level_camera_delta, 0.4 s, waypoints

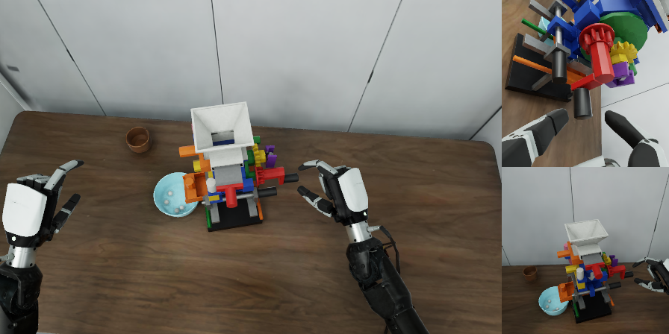R 114 835 377, -79 43 43, -1 -71 70, 36, tips -6 128 181, -7 183 178, -16 123 108, -30 128 112, -51 130 118. L -350 758 333, 51 59 63, 29 -80 52, 74, tips 53 114 170, 50 208 163, 39 129 100, 54 131 101, 76 130 103. Camera 1005, 0 90 44, 100 0 0

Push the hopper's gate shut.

R511495493499499501508t500500500i500500500m500500500 L500500500500500500505t500500500i500500500
